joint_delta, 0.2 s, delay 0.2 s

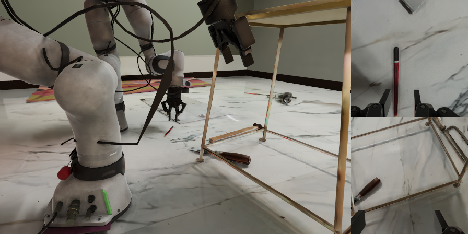R joints -4 -63 -7 -160 -1 125 -9, 352 -358 395, 47 2 -88, 0 -100 -3, 88. L joints -2 -9 -13 -166 -24 153 -56, 310 214 70, -9 -14 -99, 88 -47 -1, 33. Camera 82 -837 431, 21 93 -31, 97 -22 0

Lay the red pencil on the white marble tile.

L483467520475451478560499
